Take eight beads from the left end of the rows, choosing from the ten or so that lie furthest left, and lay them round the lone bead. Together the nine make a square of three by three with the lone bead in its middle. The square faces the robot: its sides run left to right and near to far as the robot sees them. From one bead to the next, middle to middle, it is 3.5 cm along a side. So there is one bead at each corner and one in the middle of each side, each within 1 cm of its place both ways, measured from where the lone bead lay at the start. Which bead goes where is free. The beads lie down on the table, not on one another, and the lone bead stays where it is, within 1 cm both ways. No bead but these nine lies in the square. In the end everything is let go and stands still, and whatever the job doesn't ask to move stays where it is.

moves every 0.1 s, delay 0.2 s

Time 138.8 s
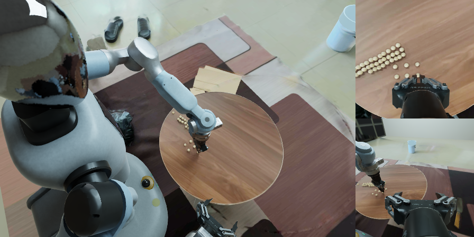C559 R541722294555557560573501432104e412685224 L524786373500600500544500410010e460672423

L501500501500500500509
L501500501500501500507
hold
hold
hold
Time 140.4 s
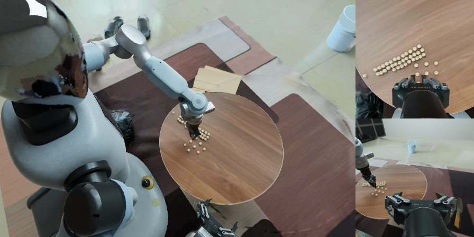C559 R541722294555557560573501432104e412685224 L515779391500600499544500410018e446667436

L483499530
L483499530
L482500530
L482500530
L482500531e483482512
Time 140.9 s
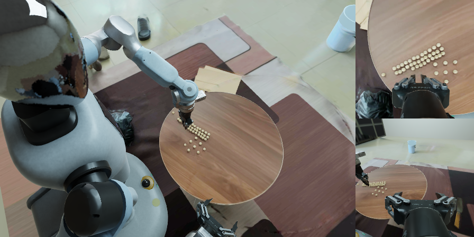C559 R541722294555557560573501432104e412685224 L506778406500600499544499410018e435662443

L483499529e486481511
L484498530
L486500524
L488501520
L490502516e496486505
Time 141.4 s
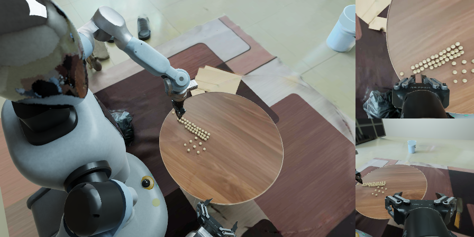C559 R541722294555557560573501432104e412685224 L498778420500600500544500410018e427656448

L491502516e500484504
L494501515
L494502513
L495502509
L495502508e504488501
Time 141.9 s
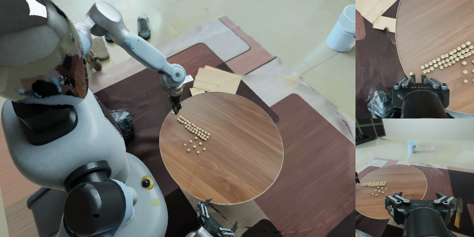C559 R541722294555557560573501432104e412685224 L495779426500600499543499410018e425652450

L495503507e507486501
L496502509
L496503508
L496503507
L496502505e504492500
